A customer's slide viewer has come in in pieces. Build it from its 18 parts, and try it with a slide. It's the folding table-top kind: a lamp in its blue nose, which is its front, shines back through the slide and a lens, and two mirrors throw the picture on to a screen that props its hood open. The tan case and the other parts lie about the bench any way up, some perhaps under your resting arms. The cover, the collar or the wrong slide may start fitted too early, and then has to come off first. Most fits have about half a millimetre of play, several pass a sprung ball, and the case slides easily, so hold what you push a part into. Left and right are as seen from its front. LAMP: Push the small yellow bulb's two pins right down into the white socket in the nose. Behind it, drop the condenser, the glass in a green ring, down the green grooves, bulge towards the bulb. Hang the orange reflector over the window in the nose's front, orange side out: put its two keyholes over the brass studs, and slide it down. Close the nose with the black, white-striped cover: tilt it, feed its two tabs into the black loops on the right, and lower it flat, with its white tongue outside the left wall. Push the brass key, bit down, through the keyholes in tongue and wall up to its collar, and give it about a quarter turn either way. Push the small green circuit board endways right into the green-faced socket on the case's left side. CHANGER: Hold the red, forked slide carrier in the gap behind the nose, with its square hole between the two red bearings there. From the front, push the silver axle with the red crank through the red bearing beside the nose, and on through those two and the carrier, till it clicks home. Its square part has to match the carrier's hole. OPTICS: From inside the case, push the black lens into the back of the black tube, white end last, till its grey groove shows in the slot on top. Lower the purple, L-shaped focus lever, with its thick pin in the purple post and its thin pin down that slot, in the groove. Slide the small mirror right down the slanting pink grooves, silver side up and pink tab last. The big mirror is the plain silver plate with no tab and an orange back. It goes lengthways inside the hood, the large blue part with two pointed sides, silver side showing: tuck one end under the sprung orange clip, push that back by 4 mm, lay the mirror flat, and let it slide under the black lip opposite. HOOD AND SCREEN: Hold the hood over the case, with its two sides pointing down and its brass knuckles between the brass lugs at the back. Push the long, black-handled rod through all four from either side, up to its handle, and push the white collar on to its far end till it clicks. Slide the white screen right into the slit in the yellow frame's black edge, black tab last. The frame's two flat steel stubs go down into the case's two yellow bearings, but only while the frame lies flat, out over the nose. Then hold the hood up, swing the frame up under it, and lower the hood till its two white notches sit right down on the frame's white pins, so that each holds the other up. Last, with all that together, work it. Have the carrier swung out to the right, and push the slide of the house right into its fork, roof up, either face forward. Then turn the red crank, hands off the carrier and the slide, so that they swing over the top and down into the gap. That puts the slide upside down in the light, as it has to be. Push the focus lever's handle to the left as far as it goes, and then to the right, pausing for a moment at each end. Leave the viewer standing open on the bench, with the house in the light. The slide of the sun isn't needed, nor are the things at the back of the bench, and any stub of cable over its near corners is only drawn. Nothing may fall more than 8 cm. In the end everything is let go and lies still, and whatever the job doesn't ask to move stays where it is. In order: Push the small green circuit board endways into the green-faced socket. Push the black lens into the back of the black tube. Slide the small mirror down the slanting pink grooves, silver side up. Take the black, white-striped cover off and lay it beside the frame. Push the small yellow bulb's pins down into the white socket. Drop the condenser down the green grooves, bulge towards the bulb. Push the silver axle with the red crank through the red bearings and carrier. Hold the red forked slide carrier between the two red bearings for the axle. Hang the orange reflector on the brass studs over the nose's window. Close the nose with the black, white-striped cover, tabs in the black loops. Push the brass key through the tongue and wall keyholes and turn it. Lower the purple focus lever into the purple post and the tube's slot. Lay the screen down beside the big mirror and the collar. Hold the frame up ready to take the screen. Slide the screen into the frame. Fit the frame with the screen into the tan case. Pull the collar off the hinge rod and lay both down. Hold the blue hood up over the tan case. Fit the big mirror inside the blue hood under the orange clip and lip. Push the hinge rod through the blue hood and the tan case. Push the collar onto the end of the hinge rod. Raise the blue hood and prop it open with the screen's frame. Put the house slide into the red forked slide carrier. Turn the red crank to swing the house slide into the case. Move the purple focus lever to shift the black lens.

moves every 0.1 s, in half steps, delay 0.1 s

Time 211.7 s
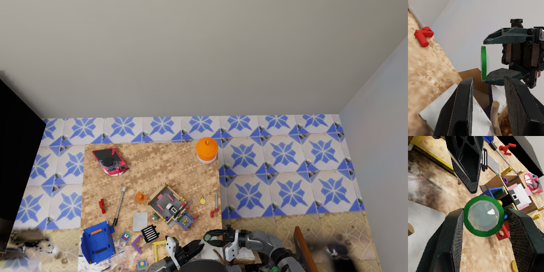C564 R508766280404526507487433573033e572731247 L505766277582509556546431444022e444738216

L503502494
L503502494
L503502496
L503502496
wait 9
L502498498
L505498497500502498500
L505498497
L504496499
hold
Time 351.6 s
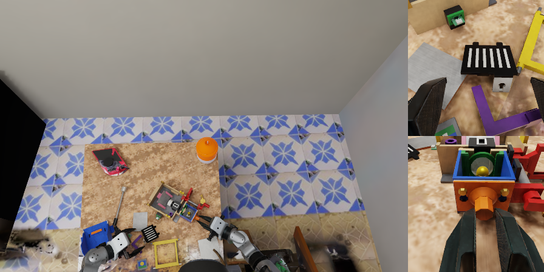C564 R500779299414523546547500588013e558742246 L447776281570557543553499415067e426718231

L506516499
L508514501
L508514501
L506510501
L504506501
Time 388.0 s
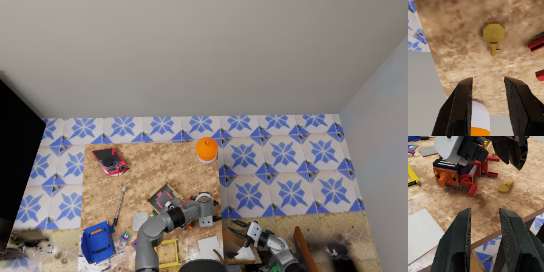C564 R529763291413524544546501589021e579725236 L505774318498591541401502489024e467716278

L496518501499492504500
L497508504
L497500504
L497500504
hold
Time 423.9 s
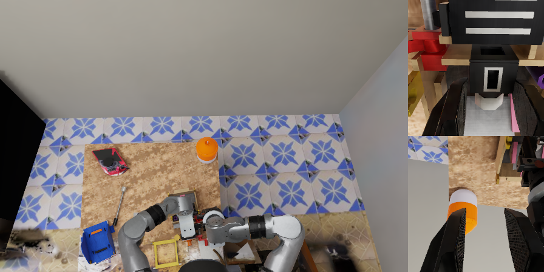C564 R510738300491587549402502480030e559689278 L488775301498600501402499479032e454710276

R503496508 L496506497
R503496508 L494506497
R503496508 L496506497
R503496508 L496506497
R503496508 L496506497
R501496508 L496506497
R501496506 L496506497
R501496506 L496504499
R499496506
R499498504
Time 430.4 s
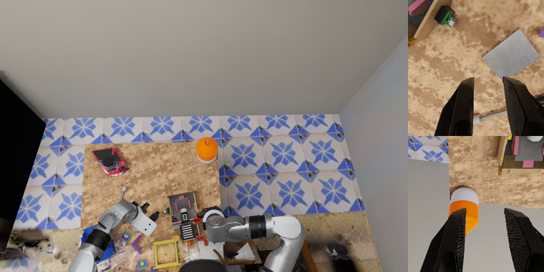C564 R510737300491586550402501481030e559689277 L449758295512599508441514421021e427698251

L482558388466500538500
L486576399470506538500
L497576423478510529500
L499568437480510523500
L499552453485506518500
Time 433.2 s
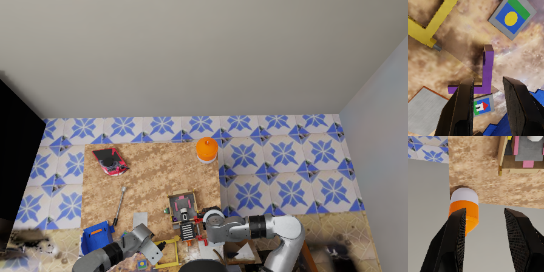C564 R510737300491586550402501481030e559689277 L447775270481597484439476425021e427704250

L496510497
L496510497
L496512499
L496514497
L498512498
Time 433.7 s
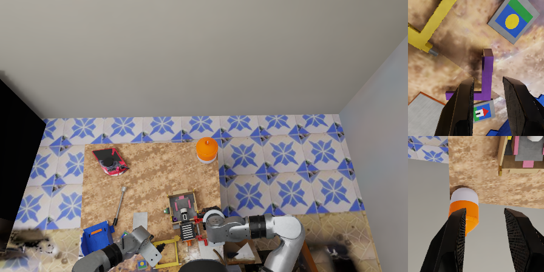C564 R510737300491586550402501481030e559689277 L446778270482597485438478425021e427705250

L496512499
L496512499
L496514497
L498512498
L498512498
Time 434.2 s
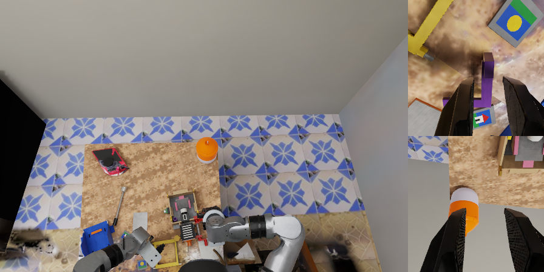C564 R510737300491586550402501481030e559689277 L446780269482597486438478425021e427706250

L498512500
L498514498
L498512500
L498508498
hold
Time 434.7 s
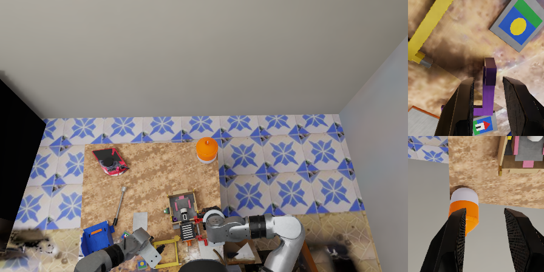C564 R510737300491586550402501481030e559689277 L445782269482597486438478425021e427707250

L500502498500500498478
L500502500500500498478
L498500500500500498491
L498500498500500500492
L498500498500498500492
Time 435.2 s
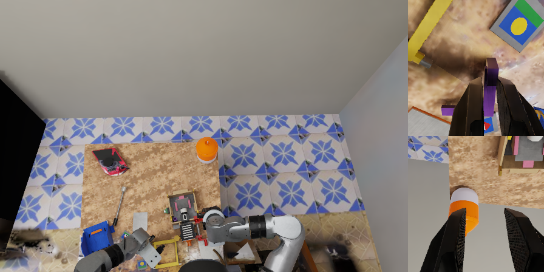C564 R510737300491586550402501481030e559689277 L445783269483598486437478425009e427707250

hold
hold
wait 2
L502484500
L504466501
L523446511501506494492
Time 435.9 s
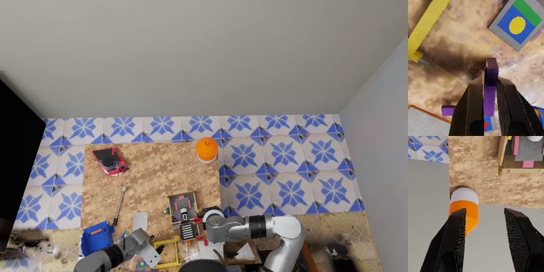C564 R510737300491586550402501481030e559689277 L445781269482597486438478425009e427706250

L543436521502510488492
L576436533502526474492
L595440540501536466492
L608446546501550464492
L608450546501556468492
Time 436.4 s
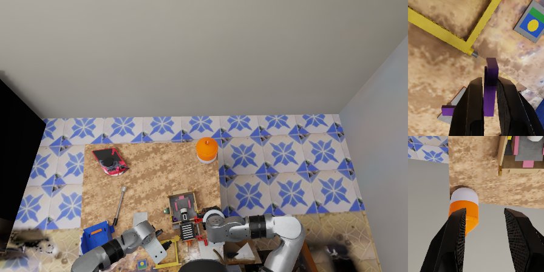C564 R510737300491586550402501481030e559689277 L458769275494599490424489436009e428702253

L596458548505554481492
L582466550507550491492
L562484547512536502491
L548496545513526506491
L531506539511514508491
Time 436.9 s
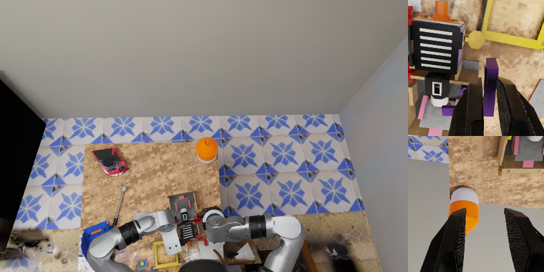C564 R510737300491586550402501481030e559689277 L477763284502600493405499468009e436705265

L522512531509508505491
L511506522506502503491
L506500515e509490509
L504496511e505486507
L505494507
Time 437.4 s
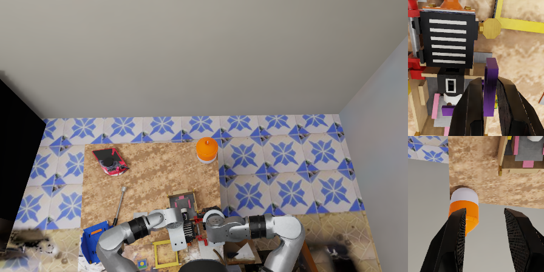C564 R510737300491586550402501481030e559689277 L480765288497600496404496472009e440707269

L503494505
L505492507
L505492507
L507492507
L507492507
L505492507
L507492507
L507492507
L505492507
L507492507
L507492507
L505492507
L505492507
L507492507
L507492507
L507492507
L507492507
L507492507
L505492507
L505494505
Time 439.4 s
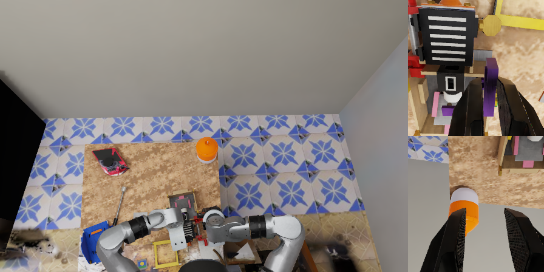C564 R510737300491586550402501481030e559689277 L480765288497600497404496472009e441706269

L505494505
L505494505
L505494505
L503494505
L505494505
L504496503
L504496503
L504496503
L504496503
L504506503502504498491
L504512503
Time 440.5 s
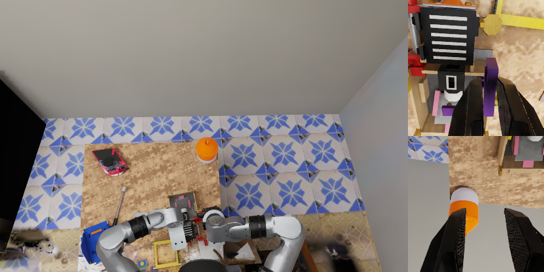C564 R510737300491586550402501481030e559689277 L480765288497600497404496472009e441706269

L502518502500506498491
L498516500
L498514500
L498514500
L498516502
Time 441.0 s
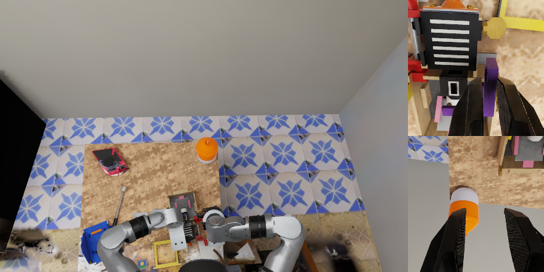C564 R510737300491586550402501481030e559689277 L480767288499600497403498474009e441707269

L500516502e505498505
L500514500e505496505
L498510500
L498506500
L500502502
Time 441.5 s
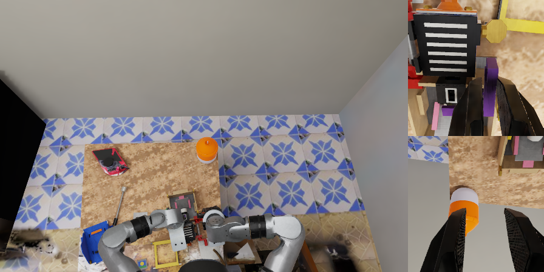C564 R510737300491586550402501481030e559689277 L480770288499600496403498474009e442707270

hold
hold
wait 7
L500500502
L499498504502500502491
L499498504
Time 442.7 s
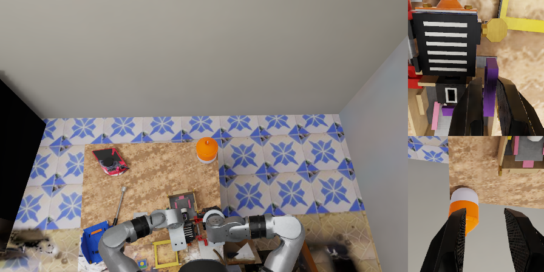C564 R510737300491586550402501481030e559689277 L480770288498600497403498475009e442707270

hold
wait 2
L498504500
L498510498
L498508498
L498512498
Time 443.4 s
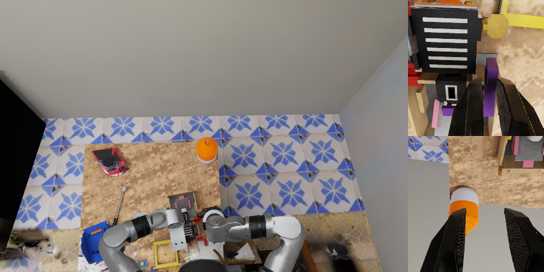C564 R510737300491586550402501481030e559689277 L480770289498600498403497475009e442707270

L498514498
L498514498
L496514497
L500500500
L500500500500500500491
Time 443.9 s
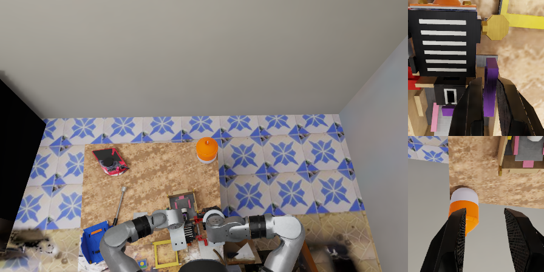C564 R510737300491586550402501481030e559689277 L480772289497600498403497476009e442707270

L500498498
hold
L500502498498498500492
L501504494494498497492
L501508494
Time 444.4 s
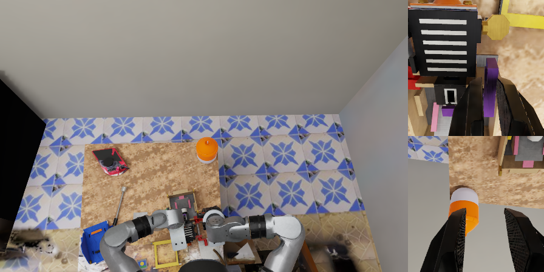C564 R510737300491586550402501481030e559689277 L480772289497600498403497475009e442708270

L499512496
L499516496
L500500500500500500491
L500500500
hold
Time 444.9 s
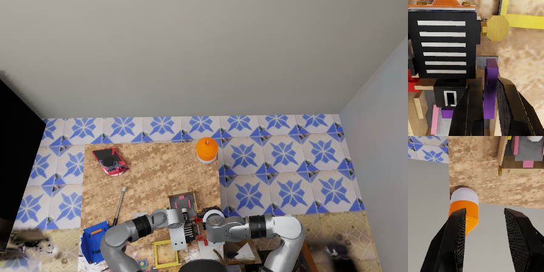C564 R510737300491586550402501481030e559689277 L480772289497600498403497476009e443708271

hold
hold
L500496498494500499492
L500492500492500499492
L500492498492498499491
L503494492494498497491
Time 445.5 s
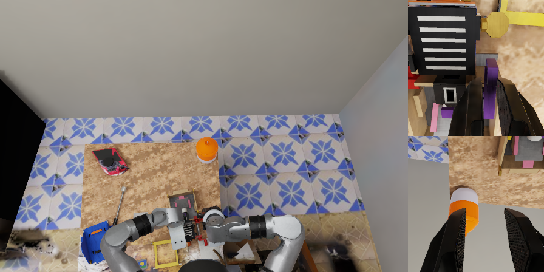C564 R510737300491586550402501481030e559689277 L480772289497600496403496476009e443707271

L503496494
L503496496
hold
hold
hold
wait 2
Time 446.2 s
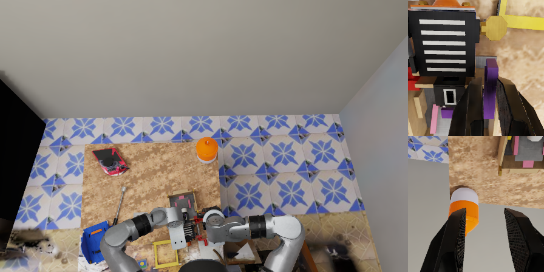C564 R510737300491586550402501481030e559689277 L480771289498600495403497476009e443707271

hold
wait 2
L500500498
L501498496498498500491
hold
hold
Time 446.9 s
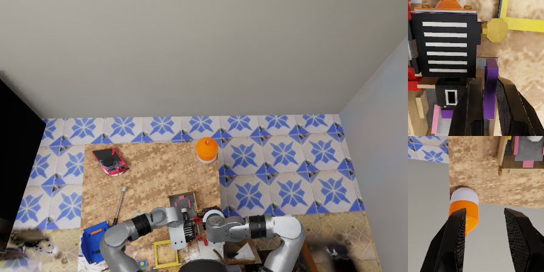C564 R510737300491586550402501481030e559689277 L480771288499600494403497476009e443707271

hold
hold
L500506502
L498510502502500502491
L498510502
L498512502
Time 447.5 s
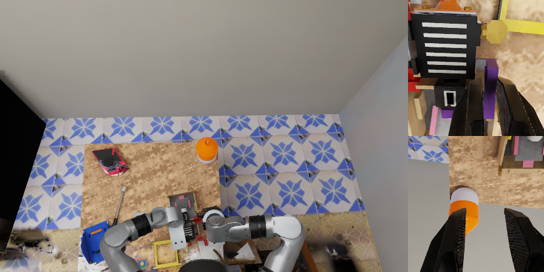C564 R510737300491586550402501481030e559689277 L480771288499600493403497474009e443707271

L498516500
L498514500
L498514500
L498516500
L498516500
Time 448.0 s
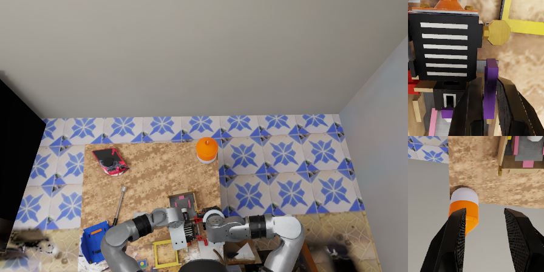C564 R510737300491586550402501481030e559689277 L480773288499600494403497474009e443708271

L496516497
L496516497
L496514497
L498510498
L498508498
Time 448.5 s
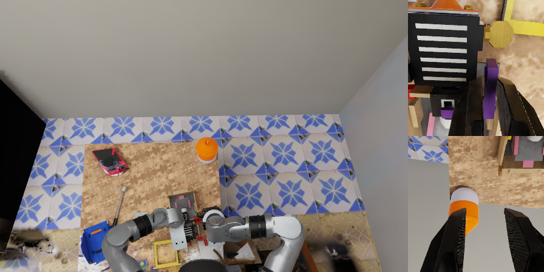C564 R510737300491586550402501481030e559689277 L480775288499600494404497474009e443709271

L498506498
L498506498
L498506498
L498506498
L498506498
L498506498
L498506498
L498504498
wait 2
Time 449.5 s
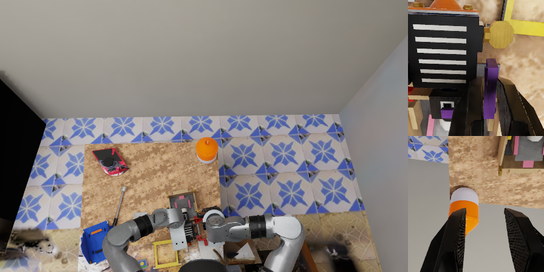C564 R510737300491586550402501481030e559689277 L480775288498600494403497474009e444710271

hold
L500500498
L500500498500500500514
L500500498500498500505
hold
L505496505
L503496505
L503496505
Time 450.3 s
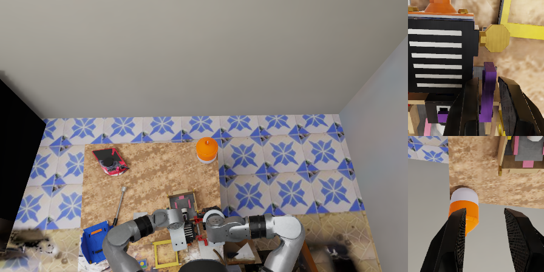C564 R510737300491586550402501481030e560689277 L480776287497600493403495474014e444709271

L503496505
L503486505
L503474505
R515480496e512474488 L503460507
R527462492e526460474 L505450509
R542448486 L505456507
R544448478494498499500 L505462505
R542444478 L506468503
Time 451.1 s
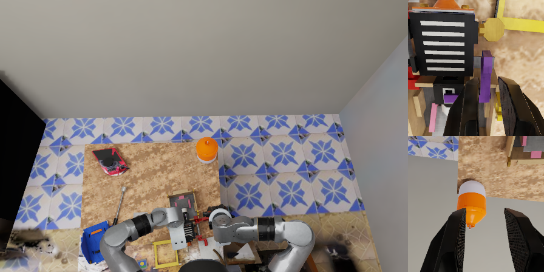C564 R516730300492586551401501483030e564683272 L480770288497600494403495475014e442706271

R540442478 L514464504504498488540
R542442478 L520460503507498479540
R535454483 L544482500506498473540
R526466488 L569506496504500470535
R515482492 L565518497501500476523
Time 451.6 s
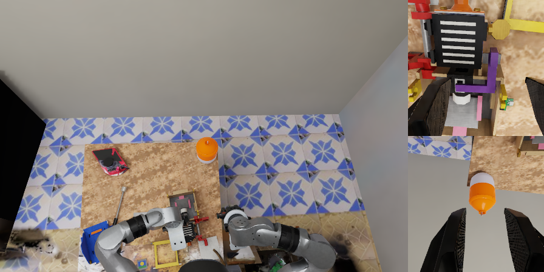C564 R525718297491586550402501482030e572678262 L484766287507600495403505474065e441705269

R508490497 L565510497496500485510
R502496498 L571504496489500492500
L580504492482498495500
Re499488494 L571506482480496501500
Re497488492 L558510478481496505500
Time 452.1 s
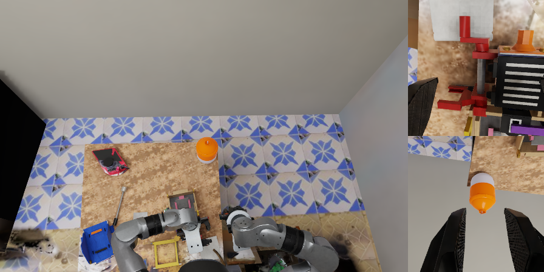C564 R526716296491586550402501481030e573677261 L500770283515598486403511477081e450711274

R504504501 L544510474485496508500
R504510501 L524506487491496507500
R502504500 L516510490493496505500
L512514490495498505500
L512516488495498505500
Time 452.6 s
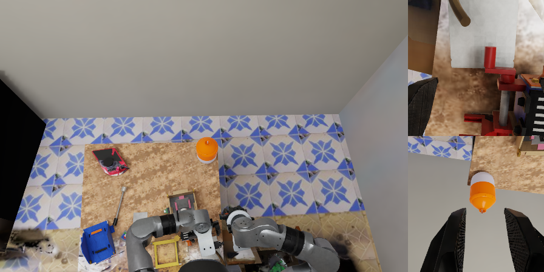C564 R526716296491586550402501481030e573676260 L508773279510597478403504476081e459714277

L510514489495498505500
L507512495
L505506497
L504504499500498502500
L506504499
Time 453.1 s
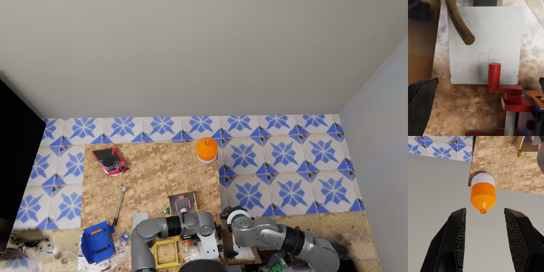C564 R526716296491586549402501482030e573676260 L509776276507596475403501475081e462717277

L507506497500498502500
L507508495498500502500
L504506499e512494504
Re499490494 L504502501e507492505
Re499490494
